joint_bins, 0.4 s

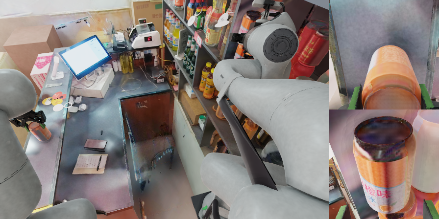R joints -29 -50 3 -162 -3 180 6, 435 -477 823, 82 -43 -37, -47 -88 0, 83. L joints 6 27 16 -111 -10 135 29, 573 500 401, -1 -1 -100, 0 -100 1, 65. Camera -129 6 1144, 65 -18 -74, -26 -97 0

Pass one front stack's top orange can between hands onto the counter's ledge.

125 151 130 142 127 137 128 240 128 129 128 128 127 129 128 130
